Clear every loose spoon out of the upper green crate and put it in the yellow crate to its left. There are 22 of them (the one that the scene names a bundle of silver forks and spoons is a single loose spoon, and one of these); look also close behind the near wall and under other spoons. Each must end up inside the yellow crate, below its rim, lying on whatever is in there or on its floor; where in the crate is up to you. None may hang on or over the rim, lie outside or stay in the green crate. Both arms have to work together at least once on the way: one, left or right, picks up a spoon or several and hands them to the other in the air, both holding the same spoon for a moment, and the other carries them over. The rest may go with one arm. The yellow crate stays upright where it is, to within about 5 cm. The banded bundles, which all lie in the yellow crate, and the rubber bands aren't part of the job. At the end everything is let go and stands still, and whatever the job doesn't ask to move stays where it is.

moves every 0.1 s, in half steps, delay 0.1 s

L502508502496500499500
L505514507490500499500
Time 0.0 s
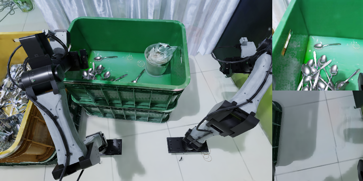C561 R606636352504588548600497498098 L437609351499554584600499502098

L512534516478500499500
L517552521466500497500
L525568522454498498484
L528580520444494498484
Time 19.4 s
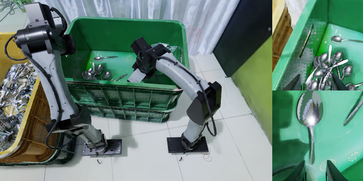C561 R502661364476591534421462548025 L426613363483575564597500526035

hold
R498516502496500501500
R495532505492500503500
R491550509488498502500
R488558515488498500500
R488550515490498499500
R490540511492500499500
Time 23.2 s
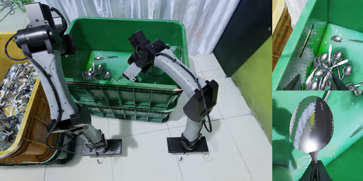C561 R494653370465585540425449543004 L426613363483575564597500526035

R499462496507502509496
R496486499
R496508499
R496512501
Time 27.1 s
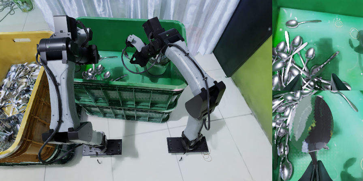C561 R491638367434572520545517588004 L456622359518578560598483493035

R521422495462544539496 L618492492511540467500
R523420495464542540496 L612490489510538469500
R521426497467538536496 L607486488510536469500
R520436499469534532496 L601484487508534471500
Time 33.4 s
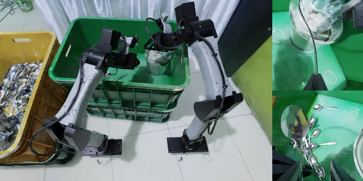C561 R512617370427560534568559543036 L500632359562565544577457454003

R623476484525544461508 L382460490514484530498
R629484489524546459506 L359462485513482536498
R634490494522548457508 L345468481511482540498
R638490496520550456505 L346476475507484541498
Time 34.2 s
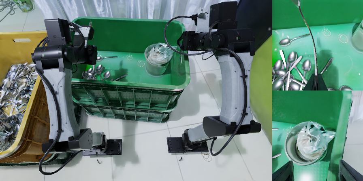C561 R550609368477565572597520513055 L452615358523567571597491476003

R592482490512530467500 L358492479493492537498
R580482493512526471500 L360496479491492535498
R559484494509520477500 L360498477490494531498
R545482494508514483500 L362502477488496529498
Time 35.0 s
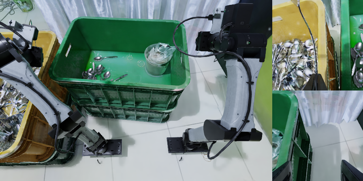C561 R567607367504563577600501494059 L398608350479569569596527502003

R505488495505502497500 L386604489466508501498
R505488493505502497500 L398620492460508497498
R503488494 L424644494453508490498
R501488496 L443666492448508485498
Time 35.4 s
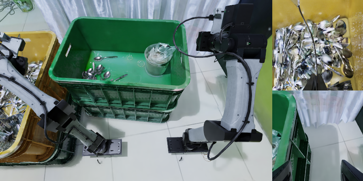C561 R568607367506563578600499493059 L378621347477579557596529500003

R501490496 L471680494444506480498
R500494500 L488678496444506482498
R500496502 L502662498448506485498
R500496502 L510650503451506487498
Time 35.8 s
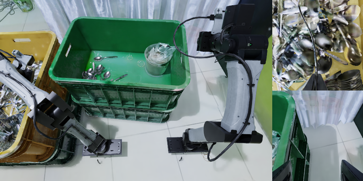C561 R568606366507562578600499493059 L374647344485593533598518493003

R500496500 L508626503459504488498
L506612499465502489498
L506588499473500490498
L510572497477500491498
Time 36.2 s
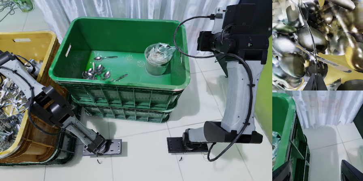C561 R568606366507561579600499493059 L374665344489598514599512489003

L512550500485502492498
L514538498487502490498
L517532496489502488498
L517528496489502488498
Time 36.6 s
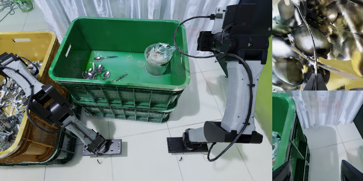C561 R568606366507561579600499493059 L373668344488599512599513489003

L518530498489502488498
L518528498489502488498
L516526498491502489498
L515516496493502491498
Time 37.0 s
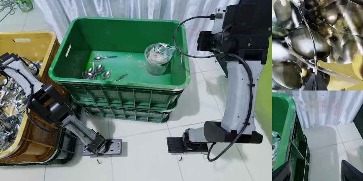C561 R568606366507561579600499493059 L374670345490599510599511488003

L513508494497500494498
L511502493
L506502497
L504496499
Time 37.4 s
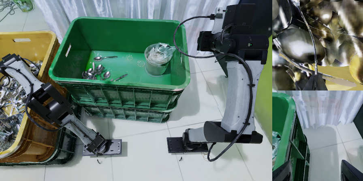C561 R568606366507561579600499493059 L375672344493599508599508488003

L504496501
L504496501
L502496500
L502496500
L500496502
L500496502
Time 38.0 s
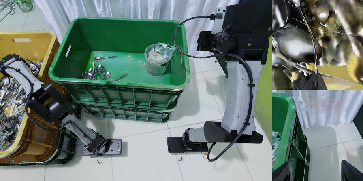C561 R568606366507561579600499493059 L375672344494600507599507488003

L498496502
L498496502
L498496502
L498496502
L498496502
L498496502
L498496502
L498496502502500502520
L498496502502500502520
L498496502502500502514
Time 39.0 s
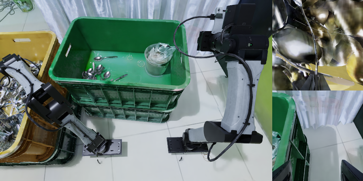C561 R568606366507561579600499493059 L376672344494600508599507488014

hold
hold
hold
L498486500502500502500
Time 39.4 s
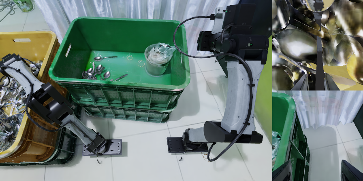C561 R568606366507561579600499493059 L375671344493599508599508488021

L498474500506502503500
L496440499513502506500
L494410501521504509500
L486374496530506516500
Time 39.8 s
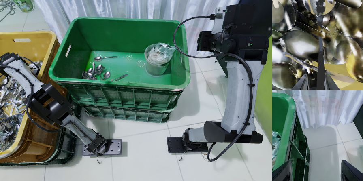C561 R568606366507561579600499493059 L375667346491599512599510488021

L482356487534506519500
L488348484535508523500
L498350488535512525500
L529360494531516524500
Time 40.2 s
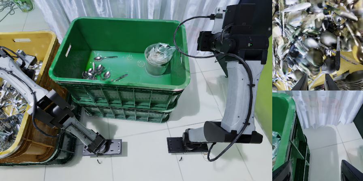C561 R568606366507561579600499493059 L371643345477592532596527491021

L553366499527518524500
L584384505523518521500
L606396510519520521500
L631424520514522516500
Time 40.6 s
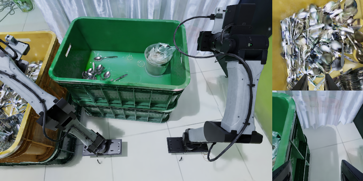C561 R568606366507561579600499493059 L381618346467580550589544489021

L634440522511520512500
L632476526501518506500
L625508529494516501500
L616550536482516496500
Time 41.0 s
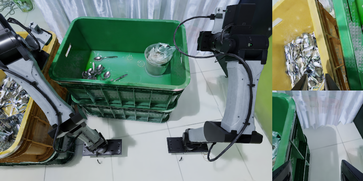C561 R568606366507561579600499493059 L405609349471574561583551478021

L605570543476514495500
L591584547470512496500
L584592550470512496500
L579602539466514495500
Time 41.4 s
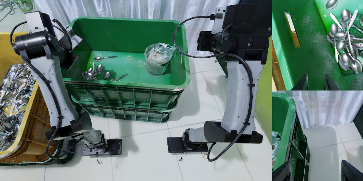C561 R568606366507561579600499493059 L428619354484583553580542458021

L581614529464516495500
L577616512464518497500
L575618500464518497500
L560606488468518498500
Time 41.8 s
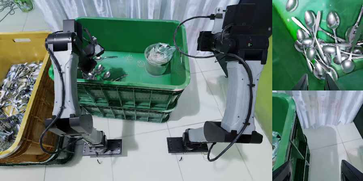C561 R568606366507561579600499493059 L443638355494593535575527440021

L549592480472516496500
L535576482478514495500
L526566485482514496500
L517550494488512496500
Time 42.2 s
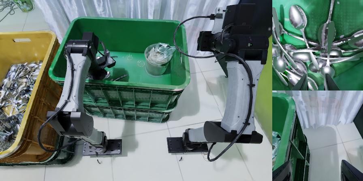C561 R568606366507561579600499493059 L451653351499598518570514430021

L510538497492512497500
L508522503496510497500
L504512503498508500500
L501506504498506500500
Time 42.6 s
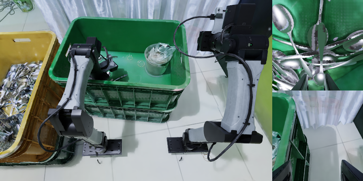C561 R568606366507561579600499493059 L453658350501599515568510427021

L502506502
L502506502
L500506502
L500506502
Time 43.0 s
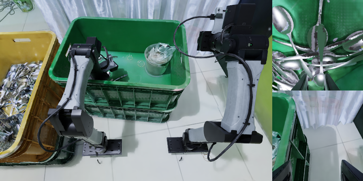C561 R568606366507561579600499493059 L453658350502599515567510426021

L500506502
L500506502
L500506502
L500506502
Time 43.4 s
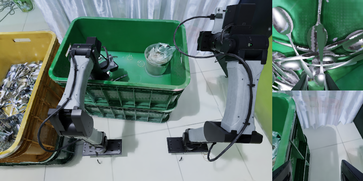C561 R568606366507561579600499493059 L453658350502599515566510425021

L500506502
hold
hold
hold
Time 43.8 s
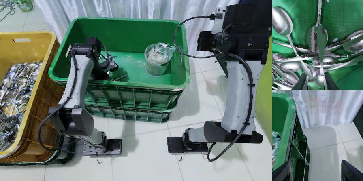C561 R568606366507561579600499493059 L453659350502599514566509425021

hold
L504518501492500501505
L510536503486500500505
L512554504478500501500
L512560502473498502500
L508552501477498503500
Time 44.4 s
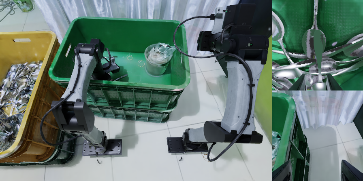C561 R568606366507561579600499493059 L454665351501600505565503424026

L504542499482496502500
L501530496486496502500
L501524496488496502500
L501518496490496501500
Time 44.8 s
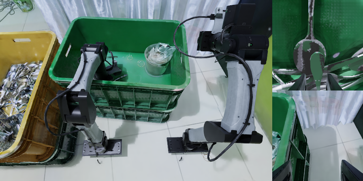C561 R568606366507561579600499493059 L455672351501600495565496424026

L501516494492496501500
L501514494492496501500
L501512494492496501500
L501512494492498501474
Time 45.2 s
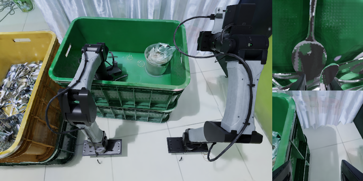C561 R568606366507561579600499493059 L455673351501600494565495424026

L501512494492498501474
L499508494494498501491
L499504494496498501494
L499496494500498502495
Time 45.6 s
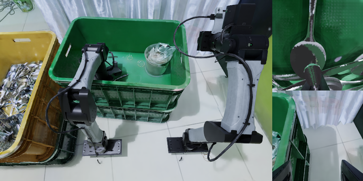C561 R568606366507561579600499493059 L455674351501600493565494424006

L501486494504498501495
L501468496512498500495
L502450500520498499495
L505420507533498498495
L510396515543498496495
